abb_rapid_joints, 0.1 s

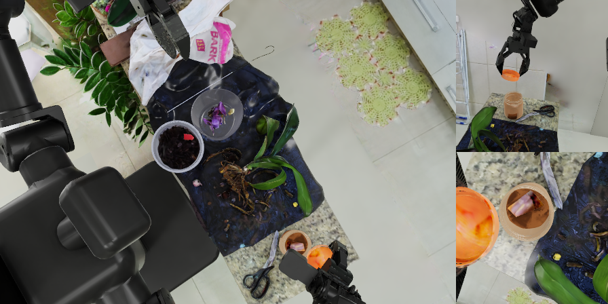R joints 1 -143 16 -115 -39 -18 39, 406 -360 159, 21 13 -97, 89 38 24, 73. L joints 32 118 52 -88 61 -63 -71, 361 144 459, -4 -86 -50, -8 51 -86, 95. Camera 271 -133 1198, 8 13 -99, 83 -55 0
T_ROB_R: MoveAbsJ [0.8,-142.8,15.9,-115.2,-38.9,-17.5,39.5], vmax, fine, tool0;
T_ROB_R: g_MoveTo 73.3;
T_ROB_L: MoveAbsJ [31.9,118.1,52.1,-87.5,60.9,-63.3,-70.7], vmax, fine, tool0;
T_ROB_L: g_MoveTo 94.6;

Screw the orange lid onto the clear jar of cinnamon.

T_ROB_R: MoveAbsJ [-1.8,-134.0,17.9,-116.5,-42.9,-16.2,37.4], vmax, fine, tool0;
T_ROB_R: g_MoveTo 54.6;
